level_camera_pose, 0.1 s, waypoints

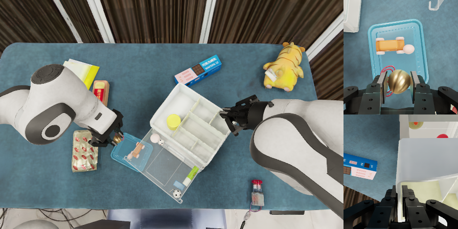R 153 603 229, -51 77 37, -59 -1 -80, 5. L -194 727 188, 24 95 -19, -54 -3 -84, 26. Camera 845, -1 94 35, 100 1 0
R538651307449577537441499420005 L452682297524595481446497416026

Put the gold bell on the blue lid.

R539651308450578538439500420000 L452691297524595482453495412001
